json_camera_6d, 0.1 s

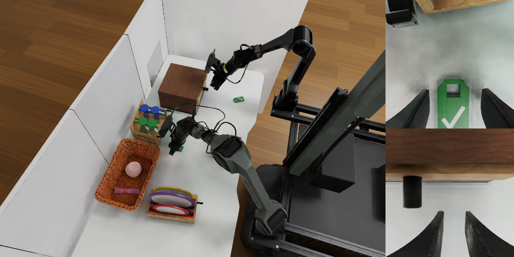R 103 -229 1299, -42 36 83, 28 -82 50, 18. L -83 77 1224, -24 41 88, 39 -79 48, 48. Camera 1107, 0 -52 -85
{"right": {"position": [0.103, -0.229, 1.299], "rotation": [-0.864, -0.442, -0.242, 0.281, -0.822, 0.496], "gripper": 0.018}, "left": {"position": [-0.083, 0.077, 1.224], "rotation": [-0.890, -0.455, -0.024, 0.390, -0.788, 0.476], "gripper": 0.048}}

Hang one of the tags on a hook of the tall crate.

{"right": {"position": [0.102, -0.229, 1.299], "rotation": [-0.865, -0.441, -0.241, 0.282, -0.822, 0.495], "gripper": 0.017}, "left": {"position": [-0.086, 0.082, 1.229], "rotation": [-0.893, -0.450, -0.026, 0.384, -0.789, 0.479], "gripper": 0.048}}
